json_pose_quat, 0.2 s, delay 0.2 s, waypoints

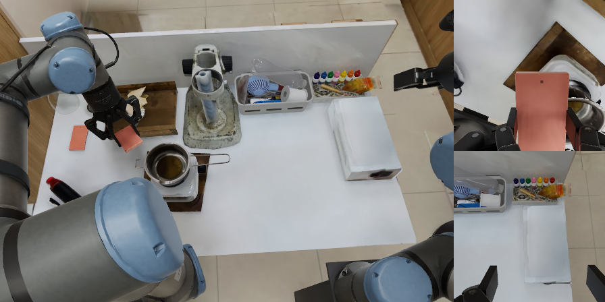R 369 -363 401, 45 1 -89, -1 -100 -2, 87. L 399 293 199, -32 -19 -93, 55 -84 -2, 49. Camera -31 48 954, 44 -2 -90, -6 -100 -1
{"right": {"position": [0.369, -0.363, 0.401], "rotation": [0.007, -0.973, 0.004, -0.229], "gripper": 0.087}, "left": {"position": [0.399, 0.293, 0.199], "rotation": [0.047, 0.940, 0.283, -0.186], "gripper": 0.049}}

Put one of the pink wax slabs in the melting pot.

{"left": {"position": [0.348, 0.194, 0.186], "rotation": [0.062, 0.939, 0.230, -0.248], "gripper": 0.033}}
